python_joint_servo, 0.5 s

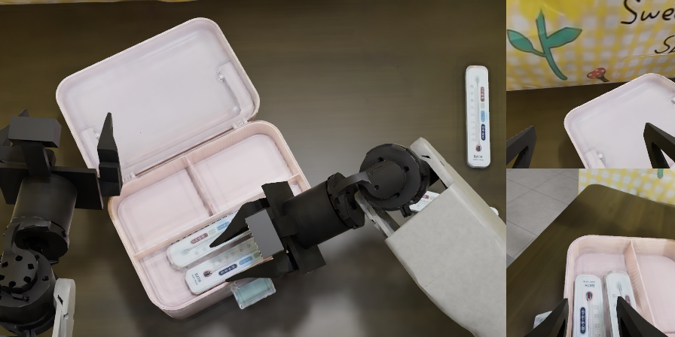R joints -5 -29 39 107 3 -2 76, 316 58 147, -37 81 -46, 88 46 11, 39. L joints -30 4 2 -127 3 27 1, 448 242 200, 94 -1 -35, -2 -100 -1, 90. Camera 159 23 1048, 28 1 -96, 5 -100 0
right.servo_j([-0.092, -0.512, 0.675, 1.865, 0.052, -0.043, 1.320])
right.gripper.move(0.039)
left.servo_j([-0.529, 0.067, 0.036, -2.215, 0.061, 0.474, 0.011])
left.gripper.move(0.090)

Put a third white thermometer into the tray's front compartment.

right.servo_j([-0.063, -0.524, 0.661, 1.913, 0.079, -0.090, 1.273])
right.gripper.move(0.041)
left.gripper.move(0.089)
